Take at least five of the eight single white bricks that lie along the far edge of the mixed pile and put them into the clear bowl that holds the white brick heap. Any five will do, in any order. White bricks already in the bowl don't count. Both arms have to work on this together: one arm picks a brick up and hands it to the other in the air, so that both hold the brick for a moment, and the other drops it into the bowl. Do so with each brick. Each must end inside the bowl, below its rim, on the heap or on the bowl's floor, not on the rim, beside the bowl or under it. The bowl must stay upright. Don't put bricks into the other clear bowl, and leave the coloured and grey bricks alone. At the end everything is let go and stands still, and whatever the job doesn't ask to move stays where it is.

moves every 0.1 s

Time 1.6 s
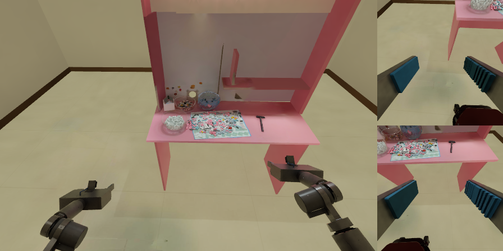C542 R595666369503564577600501495074e597631247 L402683354498566575600501502074e399633231 E500541

R497503492499499500460 L513497495500508500460 B500500501
R495505484499498499460 L524496490500516500460
R491509474498498499472 L538494484501525499475
R488511467497497499485e519500476 L549491480501532498488
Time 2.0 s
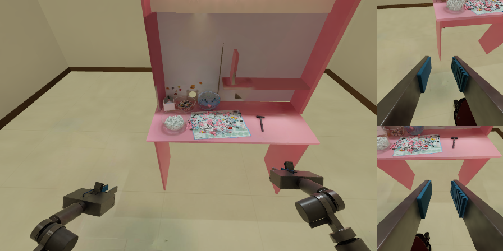C542 R591669361501566575600502497028e598631241 L416680349521564573596498474032e385630231 E500541

R487512465496497499494e526498476 L552491478501534498494
R488513464496496498500 L551491478501534499500
R490511465497497499500 L551490478501534499500
R488512465496497499500 L550489479501534499500
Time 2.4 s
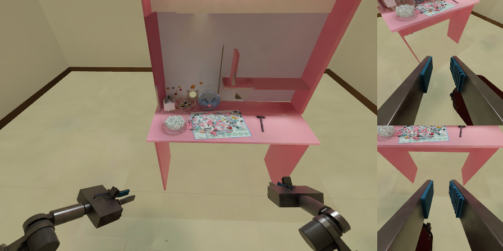C542 R585674347498570571600501502024e604631231 L440675339557562554570497429029e361616246 E500541

R487512465496497499500e513496477 L549489480501534499500
R487511465497496499500e516495477 L549489481501533498500
R489512465497496498500 L549488481501533498500
R488512465497497499500 L551487481502535498500
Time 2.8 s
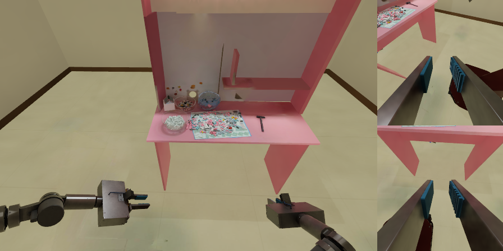C542 R580679333496573568600500506024e607630222 L456673331574561529537498407029e356599271 E500541

R487511465497497500500 L563482476501539496500e552527527
R488511465497496499500e504494477 L570477473500541494500e567528531
R491509472497497499500e505495483 L552482480500530495500
R493507479498498499500 L534489488501521498500
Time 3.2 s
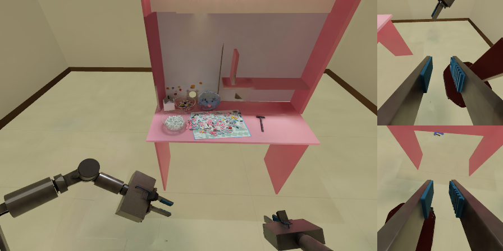C542 R574684319492577564599501511024e607628212 L481667320581557485482499402029e379607283 E500541

R497502490 L516495495500510500500
R501500497 L505497500e509503501
L499501502e503504497
L498502502
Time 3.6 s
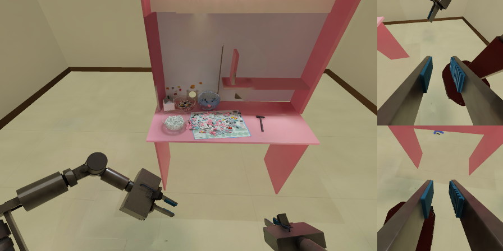C542 R573684317492577563599501511024e607627211 L483666320580557481477500403029e384607286 E500541

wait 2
B505499502
B510498503
B514496504
B517495505
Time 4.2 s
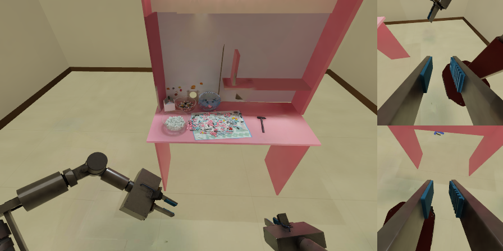C542 R575683322491577563599501513024e610626216 L485665324580557482478500402029e387605288 E500541

B518495505
B518495505
B518495506
B518495506
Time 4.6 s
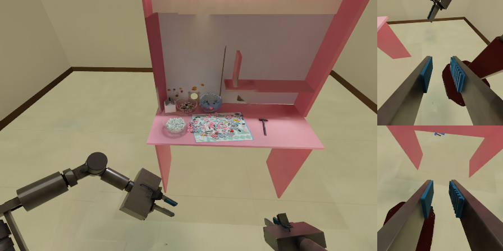C541 R579684316492577563599501513024e614628210 L489666318580557482478500402029e391607282 E500541

B517495505
B517495505
B517495505
B517495505
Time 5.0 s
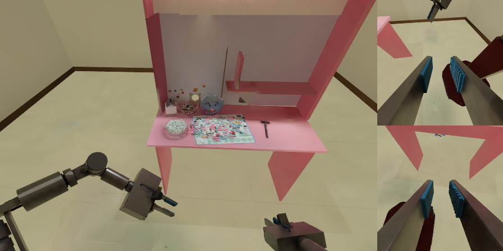C542 R577687317492577563599501512024e611630210 L487669320580557481478500403029e388609285 E500541

B518495506
B518495506
B518495506
B518495505
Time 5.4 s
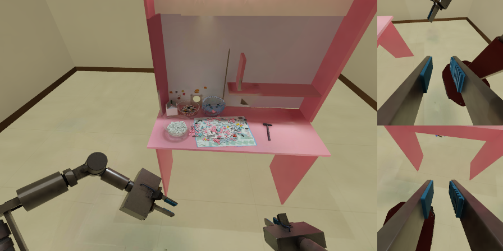C541 R575682321492577563599501513024e610625214 L485664323580557482478500402029e387604287 E500541

B517495505
B517494505
B517494505
B518494505
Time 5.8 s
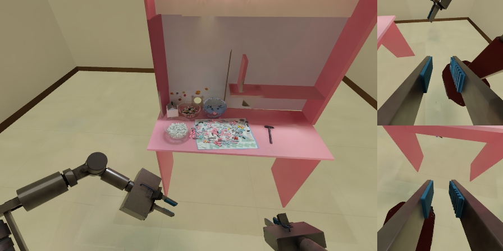C542 R574682318492577563599501512024e608626211 L484664321580557481478500403029e386605286 E500541

B518495505
B518495506
B518495506
B517495505
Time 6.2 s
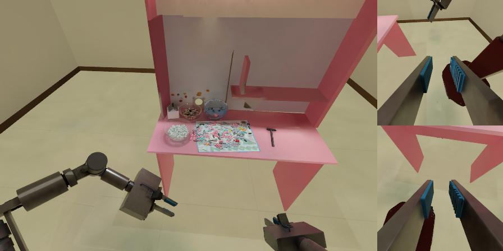C542 R578685320492577563599501512024e612628213 L488667322580557481478500403029e389607287 E500541

B517495505
B517495505
B518495505
B518495506
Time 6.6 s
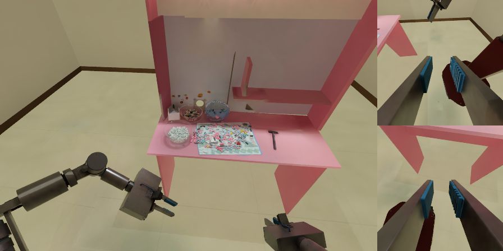C542 R574682320492577563599501511024e608625213 L484664323580557481477500403029e385605288 E500541

B518495506
B518495505
B517495505
B517495505
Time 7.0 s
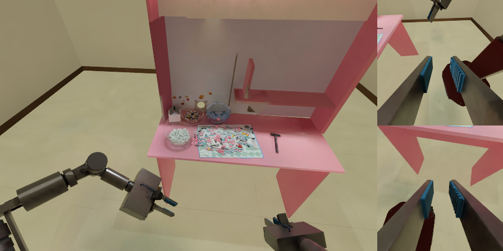C542 R574683318492577563599501512024e608626211 L484665321580557481478500403029e386605286 E500541

B517494505
B517494505
B518494506
B518495506
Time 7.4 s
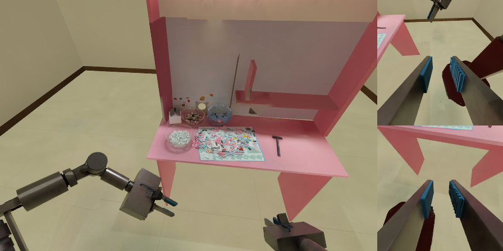C541 R575681319492577563599501512024e609624213 L485663322580557481478500403029e387604287 E500541

B518495505
B518495505
B517495505
B517495506
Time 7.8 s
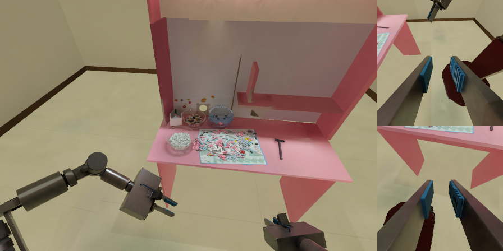C541 R576680320492577563599501511024e609623213 L486662323580557481477500403029e387603288 E500541

B517495506
B517495505
B518495505
B518495505
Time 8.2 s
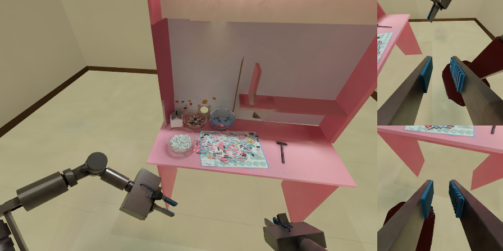C542 R575683317492577563599501511024e609626210 L485665320580557481477500403029e386605285 E500541

B518495505
B518495505
B517494506
B517494506
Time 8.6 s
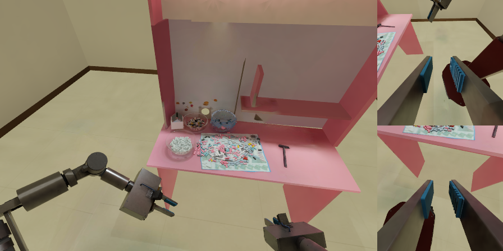C541 R578681323491577563599501513024e613625217 L488663324580557482479500402029e390604288 E500541

B517494505
B517495505
B518495505
B518495505
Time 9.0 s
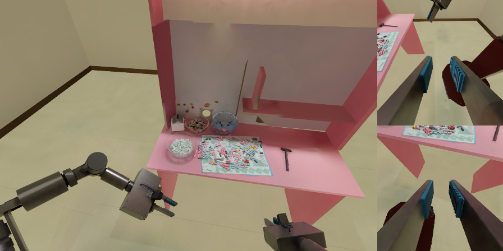C542 R577684316492577563599501512024e611627209 L487666318580557481477500403029e388606284 E500541

B518495506
B518495506
B517495505
B517495505
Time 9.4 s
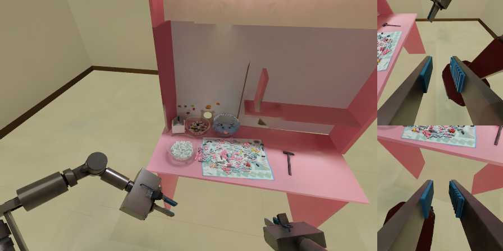C541 R571684318492577563599501511024e604627211 L481666321580557481477500403029e382606286 E500541

B517495505
B517495505
B518495505
B518494506
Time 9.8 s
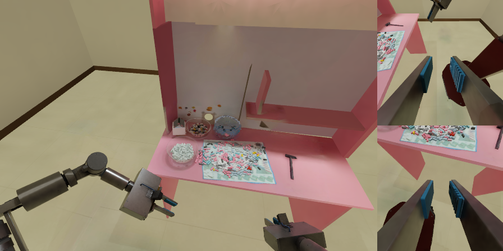C541 R576681319492577563599501512024e610624212 L486663322580557481477500403029e387604287 E500541

B518494506
B517494505
B517495505
B517495505
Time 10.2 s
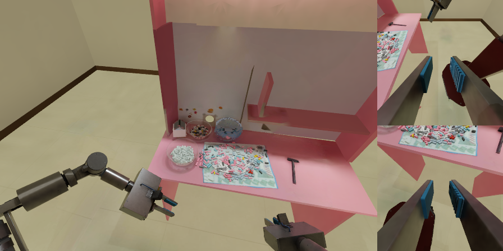C543 R576688314491577563599501513024e611631208 L486670315580557482479500402029e388611279 E500541

B517495505
B518495505
B518495506
B518495505
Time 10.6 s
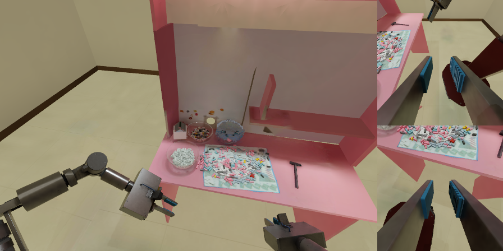C542 R576687318492577563599501511024e609631211 L486669321580557481477500403029e387610287 E500541

B517495505
B517495506
B517495505
B517495505
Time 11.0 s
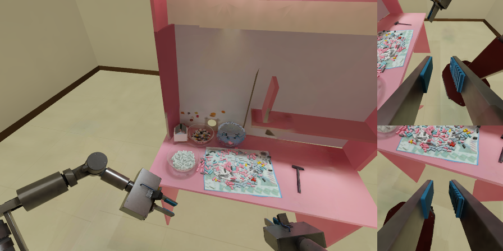C541 R575682317493577563599501511024e608625211 L485664321580557481477500403029e386605287 E500541

B518494506
B518494505
B518494505
B518495505
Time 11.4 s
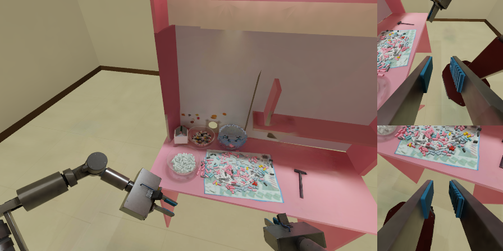C541 R574683321492577563599501512024e608627214 L484665324580557481478500403029e385606289 E500541

B517495505
B517495506
B517495506
B517495505
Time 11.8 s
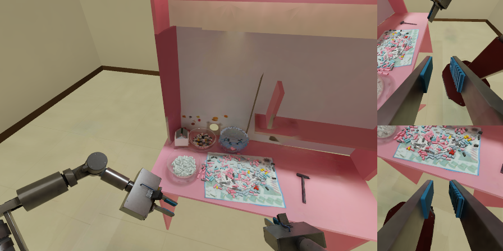C541 R578683320491577563599501513024e613626214 L487665321580557483479500402029e389606285 E500541

B517495505
B517495505
B518495505
B518495506
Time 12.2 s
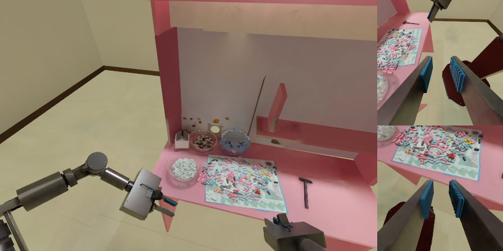C541 R578682318492577563599501513024e613626212 L488664320580557482478500402029e390605284 E500541

B518494506
B518494505
B517494505
B517495505
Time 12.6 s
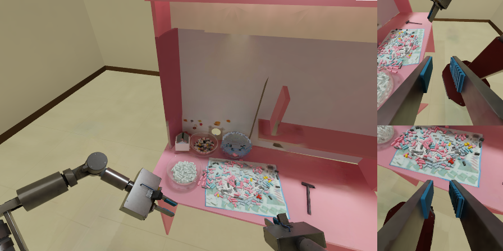C541 R576683319492577563599501512024e609626213 L486665322580557481477500403029e387605288 E500541

B517495505
B517495506
B517495506
B518495505
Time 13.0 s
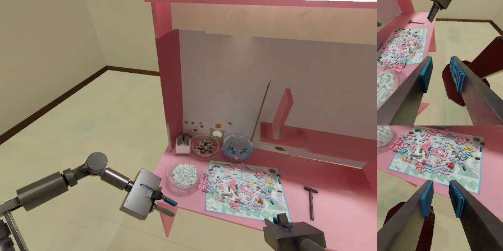C542 R575683317492577563599501513024e609627211 L484665319580557482478500402029e386606284 E500541

B518495505
B518495505
B517495505
B517495506
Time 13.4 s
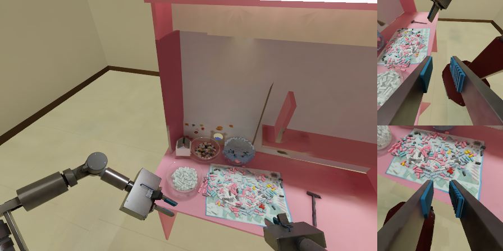C542 R575682319492577563599501513024e609625212 L485664321580557482478500402029e386604285 E500541

B517495506
B517495505
B518495505
B518495505
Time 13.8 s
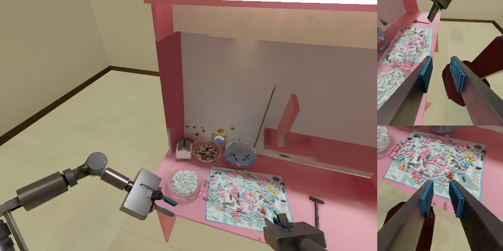C541 R575682319492577563599501512024e609625213 L485664322580557481478500403029e386604287 E500541

B518495505
B517495505
B517495506
B517495506
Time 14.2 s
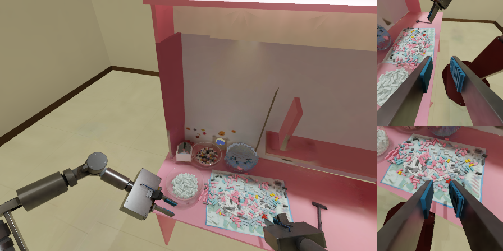C542 R577685318492577563599501512024e611628211 L487667320580557482478500402029e388607285 E500541

B517495505
B518495505
B518495505
B518495505
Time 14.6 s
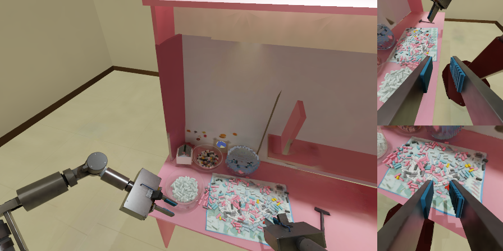C541 R574681318493577563599501511024e607624211 L484663322580557481477500403029e385603288 E500541

B518495506
B517495506
B517496505
B517496505
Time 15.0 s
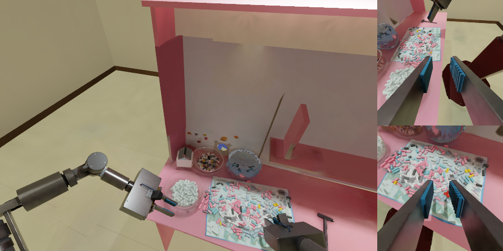C541 R578680317492577563599501512024e613624211 L488662319580557482478500402029e390603284 E500541

B518496505
B518496505
B518496506
B518496505
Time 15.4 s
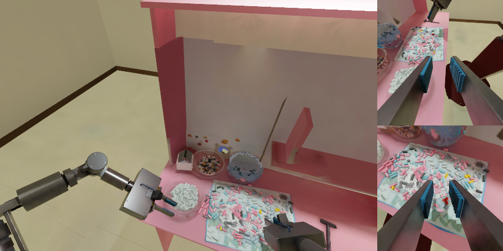C542 R577684323492577563599501512024e611628216 L487666325580557481478500403029e388607290 E500541

B518496505
B518496506
B518496505
B518496505
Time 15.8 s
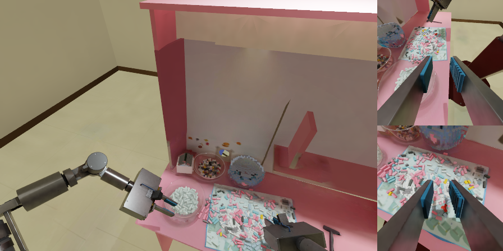C542 R576682316492577563599501512024e610625209 L486664319580557481478500403029e387605284 E500541

B517496506
B517496506
B517496506
B518496505
